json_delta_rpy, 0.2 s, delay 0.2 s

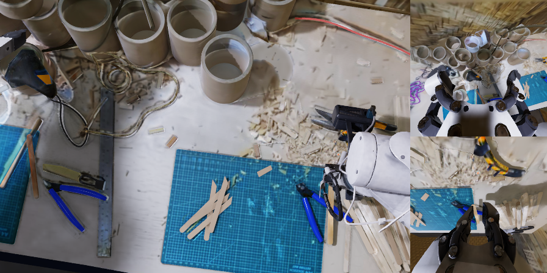R 336 -219 46, 1 0 -100, -4 -100 0, 19. L 458 346 369, 79 -22 -58, -26 -96 0, 120. Camera 217 25 952, 19 2 -98, 11 -99 0

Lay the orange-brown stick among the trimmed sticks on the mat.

{"right": {"position": {"x": -3.8, "y": 7.6, "z": -0.9}, "rotation": {"roll": -0.3, "pitch": -3.4, "yaw": 3.6}, "grip": 0.17}}
